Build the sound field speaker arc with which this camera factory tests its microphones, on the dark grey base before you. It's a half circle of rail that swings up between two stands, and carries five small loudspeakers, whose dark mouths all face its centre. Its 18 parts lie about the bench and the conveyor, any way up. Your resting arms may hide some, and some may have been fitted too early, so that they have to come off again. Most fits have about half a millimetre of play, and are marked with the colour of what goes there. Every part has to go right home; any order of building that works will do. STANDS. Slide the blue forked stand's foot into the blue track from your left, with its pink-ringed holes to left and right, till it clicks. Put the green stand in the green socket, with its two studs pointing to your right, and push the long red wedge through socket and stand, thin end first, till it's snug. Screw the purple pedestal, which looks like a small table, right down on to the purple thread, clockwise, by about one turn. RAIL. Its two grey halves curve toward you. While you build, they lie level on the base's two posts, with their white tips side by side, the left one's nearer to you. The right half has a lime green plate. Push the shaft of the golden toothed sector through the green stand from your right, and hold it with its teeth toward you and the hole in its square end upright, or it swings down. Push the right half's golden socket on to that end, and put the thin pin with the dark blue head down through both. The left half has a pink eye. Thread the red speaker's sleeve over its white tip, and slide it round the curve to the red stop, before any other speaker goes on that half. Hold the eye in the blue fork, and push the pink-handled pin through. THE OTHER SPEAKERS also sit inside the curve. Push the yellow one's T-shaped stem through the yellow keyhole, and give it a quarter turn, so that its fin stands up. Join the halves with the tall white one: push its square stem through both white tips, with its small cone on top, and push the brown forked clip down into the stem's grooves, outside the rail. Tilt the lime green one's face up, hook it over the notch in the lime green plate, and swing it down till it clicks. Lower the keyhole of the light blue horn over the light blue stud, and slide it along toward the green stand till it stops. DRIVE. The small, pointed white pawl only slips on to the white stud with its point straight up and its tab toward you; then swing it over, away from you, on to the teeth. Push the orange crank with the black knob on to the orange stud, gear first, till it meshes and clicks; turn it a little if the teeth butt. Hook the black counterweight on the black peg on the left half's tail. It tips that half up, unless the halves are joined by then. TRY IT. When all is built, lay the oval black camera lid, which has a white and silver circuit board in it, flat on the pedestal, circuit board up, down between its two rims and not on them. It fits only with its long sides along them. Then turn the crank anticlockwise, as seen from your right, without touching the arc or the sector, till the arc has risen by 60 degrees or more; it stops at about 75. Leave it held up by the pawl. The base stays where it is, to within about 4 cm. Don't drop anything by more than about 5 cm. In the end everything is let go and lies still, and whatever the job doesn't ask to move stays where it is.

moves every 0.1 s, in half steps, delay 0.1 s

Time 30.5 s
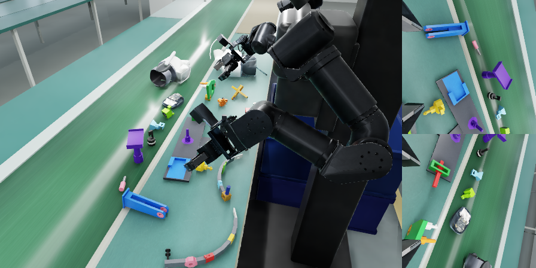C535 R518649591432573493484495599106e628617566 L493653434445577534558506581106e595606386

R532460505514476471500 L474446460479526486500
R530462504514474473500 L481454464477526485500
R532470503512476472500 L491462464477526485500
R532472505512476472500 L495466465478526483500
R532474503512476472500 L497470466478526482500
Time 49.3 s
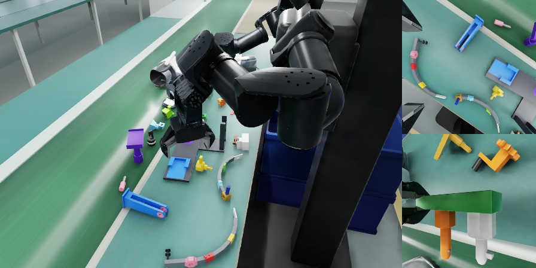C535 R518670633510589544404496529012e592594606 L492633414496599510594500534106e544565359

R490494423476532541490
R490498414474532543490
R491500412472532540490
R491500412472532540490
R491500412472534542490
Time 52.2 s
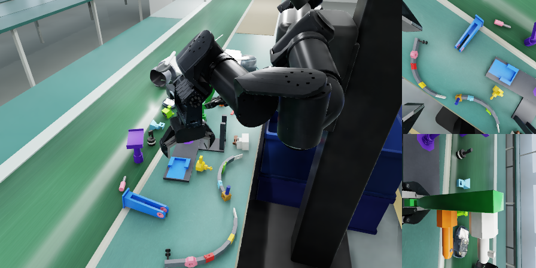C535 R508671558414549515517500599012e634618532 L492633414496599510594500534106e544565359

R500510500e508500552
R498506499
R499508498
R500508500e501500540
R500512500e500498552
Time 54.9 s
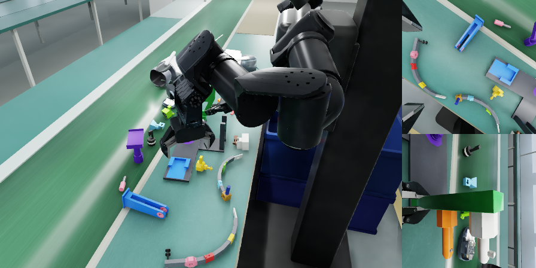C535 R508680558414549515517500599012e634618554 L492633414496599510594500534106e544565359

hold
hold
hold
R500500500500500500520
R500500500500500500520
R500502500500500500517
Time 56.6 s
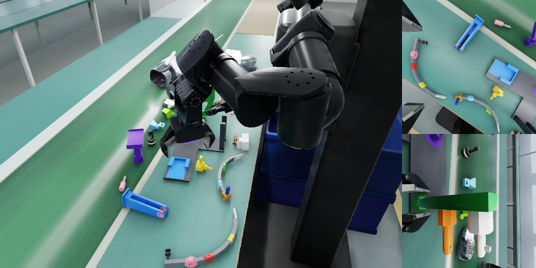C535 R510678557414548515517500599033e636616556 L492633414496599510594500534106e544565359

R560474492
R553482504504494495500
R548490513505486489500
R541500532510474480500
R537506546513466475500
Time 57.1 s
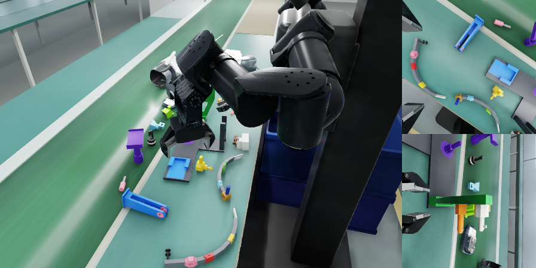C535 R522673557416553509510498600035e645606562 L492633414496599510594500534106e544565359

R537504562518460472500
R540506565519454470500
R542506567519452468500
R543508570519452468500
R542508567519452468500
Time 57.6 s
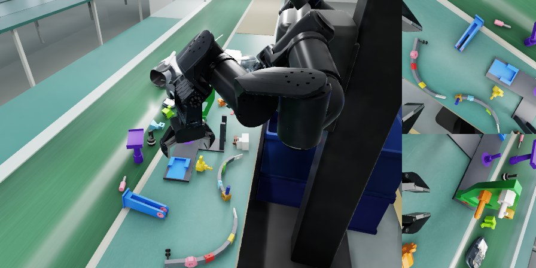C535 R533676571433573488470488594035e641592586 L492633414496599510594500534106e544565359

R545512569522452467500e454434577
R543510568521452468500e450436567
R543510568519454468500
R542510566517456467500
R541510561517456469500
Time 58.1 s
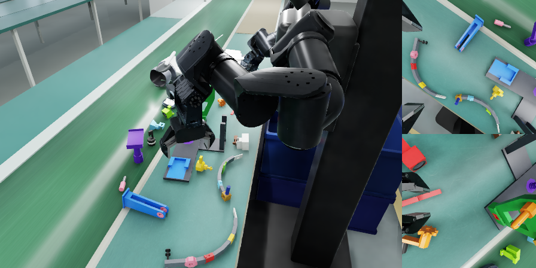C535 R544679586464591479430489571035e630576604 L492633414496599510594500534106e544565359

R534510551515462475500
R530510543513470477500
R523506531509478482500
R514502525507482489500
R509502511502492494500
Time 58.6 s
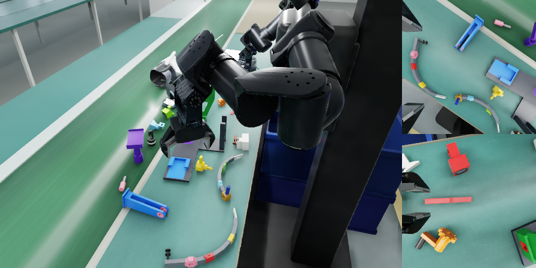C535 R551680597488598483412498548035e619567611 L492633414496599510594500534106e544565359

R505502504
hold
hold
hold
R499522496
R498544491501498498500
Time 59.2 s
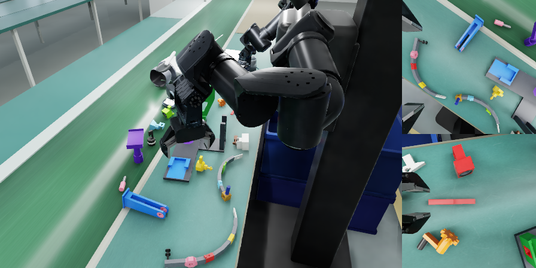C535 R551682598490598483411499546035e615566612 L492633414496599510594500534106e544565359

R499546496
R501538504505492497500
R509534498501496496500
R512528495
R505518497
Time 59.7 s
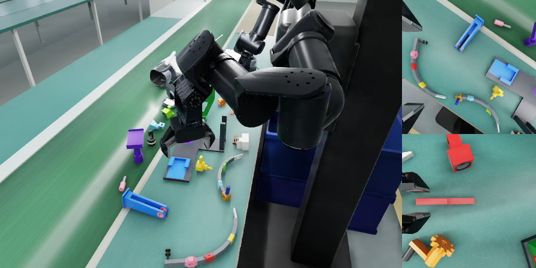C535 R550691597490598483411499546035e593560616 L492633414496599510594500534106e544565359

R503512497
R501506498
hold
hold
hold
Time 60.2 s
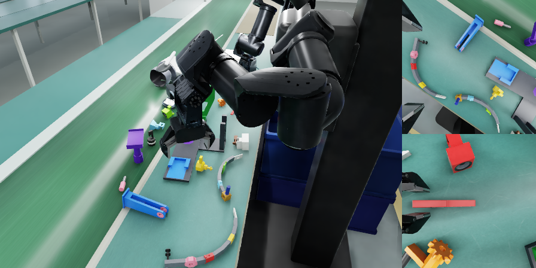C535 R551693596491598483411500545035e590560616 L492633414496599510594500534106e544565359

R498500499500500500464
R500500500500500500464
R500500500500500500476
R500500500500500500489
R500500500500500500489
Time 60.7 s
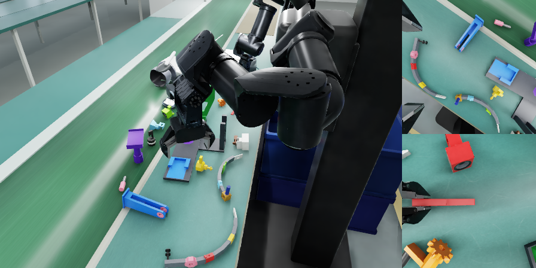C535 R551693596491598483411500545012e590560616 L492633414496599510594500534106e544565359

R500500500500500500489
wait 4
R500486500
R500470500
R484456498499498502490
R464448494499496504490
R421444486496490505490
R390446478496484505490
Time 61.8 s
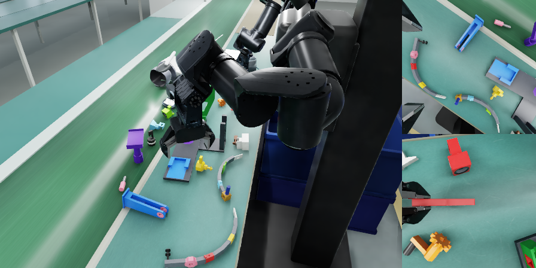C535 R548685595493598482410501543012e595558616 L492633414496599510594500534106e544565359

R370462476497476503490
R378482475496476501490
R390514478498476501490
R398538478498480501490
R420548480498484499490
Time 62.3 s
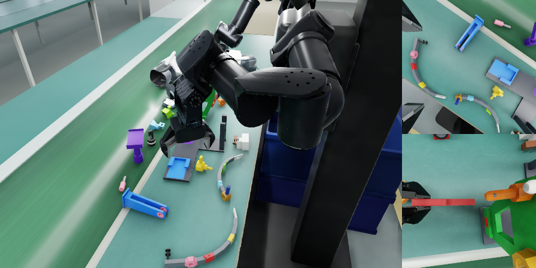C535 R518679590492597477404499526012e571555613 L492633414496599510594500534106e544565359

R434546482499486498490
R454536485499490498490
R464526488498492499490
R485514494
R497506497
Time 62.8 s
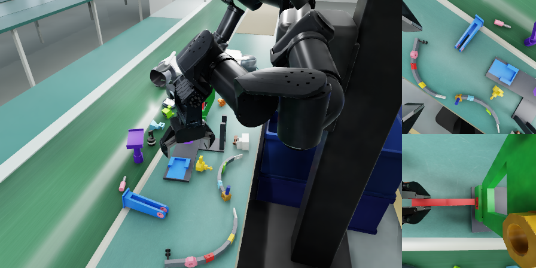C535 R504687587495597475401499517012e556563606 L492633414496599510594500534106e544565359

hold
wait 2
R498500493
R497500489
R497500489
R499500489
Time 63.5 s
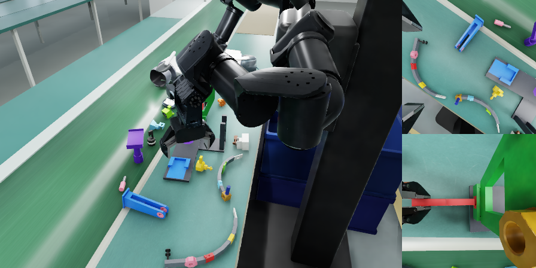C535 R503688586495597474401500517012e555564605 L492633414496599510594500534106e544565359

R498500491
R499500489
R499500487
R497498487
R497498482
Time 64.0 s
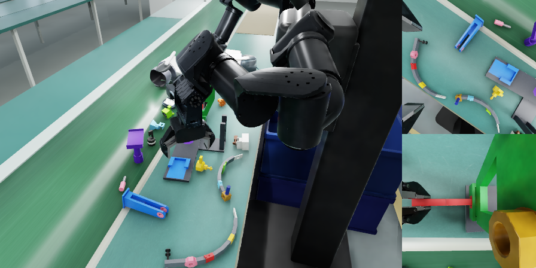C535 R503688583495597475401500517012e554564605 L492633414496599510594500534106e544565359

R497498481
R498498479
R497498481
R496498478
R496498478
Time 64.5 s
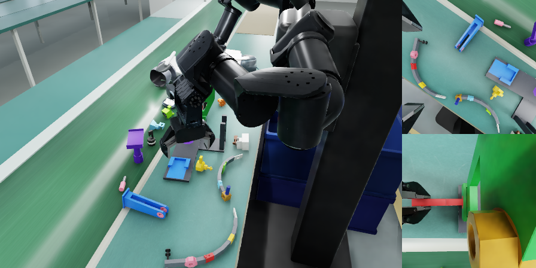C535 R502688579495597475401500517012e553563604 L492633414496599510594500534106e544565359

R498498479
R497498481
R497498481
R497498482498498499490
R498498485
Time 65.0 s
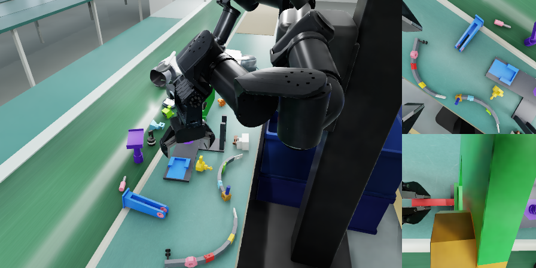C535 R502687576495597475402500517012e551563603 L492633414496599510594500534106e544565359

R497498482
R497498481
R497498481
R497498481
R497498487
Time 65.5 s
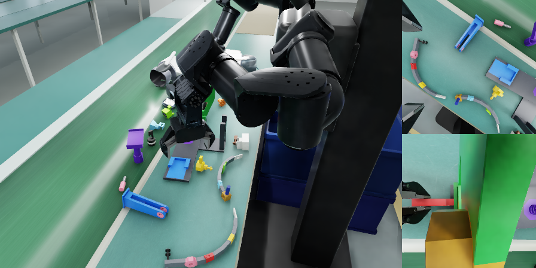C535 R502687576496597475401500517012e551563603 L492633414496599510594500534106e544565359

R500498492
R501500496
R501498496
R502498494
R502498494
R502498494
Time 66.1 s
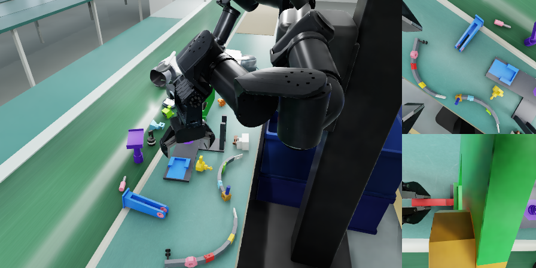C535 R501688576496597474401500517012e551563603 L492633414496599510594500534106e544565359

R502498494
R502498494
R502500494
R501500496
R499500496500500500521
R501500496500500500521
R501500498500500500517
R498500506502500501505
R498500506
R498500506
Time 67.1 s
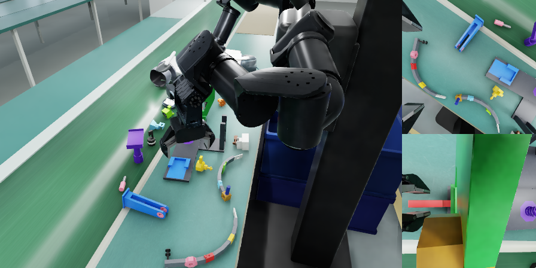C535 R502687575496596474401500516031e551563603 L492633414496599510594500534106e544565359

hold
hold
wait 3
R501482504 L494516500507494506460
R502464509 L489534501515486514460
R501448513 L487556501523476521460
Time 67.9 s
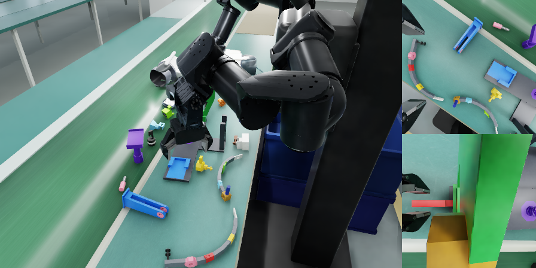C535 R502685575496597474401500516031e552562604 L490635414492599513593503537090e548568359

R500442515 L485566500529470524476
R499452512 L485578500532466527489
R497462510 L484588500535464530500e630572532
R501480504 L488594499536462529500e627564545
R501492502 L489596493536462529500
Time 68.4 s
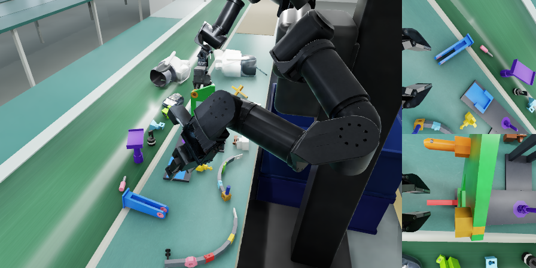C535 R502675578496597474401500516031e556555607 L483651415460586532577513562056e574587364

L490596497537462531500
L491598495536462529500
L488594499534464528500
L484586500533466530500
L487576501529470523500
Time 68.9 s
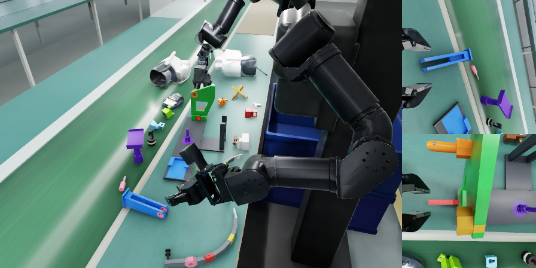C535 R502674579495597474401500516031e557554607 L478672414427558536550509586056e594603381

L488564499524474519500
L485542500517482515500
L489536501512486510500
L491516502507494506500
L498508501e491502495
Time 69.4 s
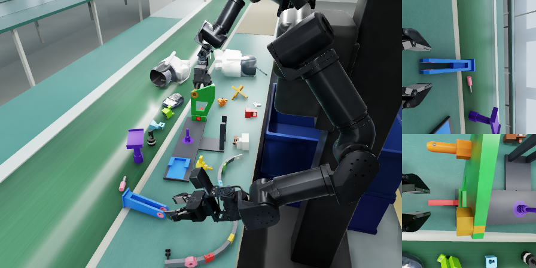C535 R502674579496597474401500516031e557554607 L476684413414541530533500594056e595615396

Le495496488
hold
hold
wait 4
L479508507
L460518516
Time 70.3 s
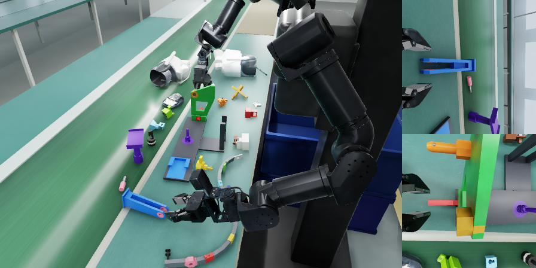C535 R502674579496597474401500516031e557554607 L475685414414540530533500594056e593615396

L452516518
L456514515
L468510510e468508495
L476506510e474504491
L483504508
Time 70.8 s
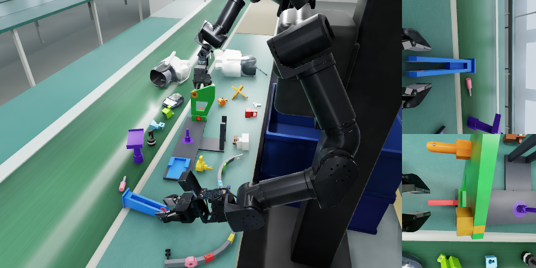C535 R502674579496597474401500516031e557554607 L467689416414540530533500594056e586619397

L488504507
L491500502
L496498501
L496498501
hold
